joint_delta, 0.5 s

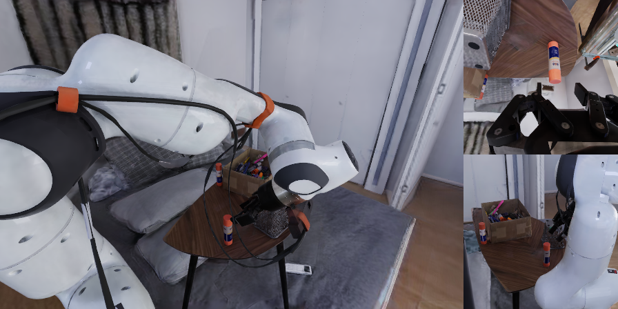R joints -10 -15 -23 -135 29 90 -136, 354 -62 133, -9 70 -71, -99 -13 0, 62. Camera -76 -338 581, 73 51 -45, 56 -83 -1

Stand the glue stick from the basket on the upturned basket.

R494453508396540606546501
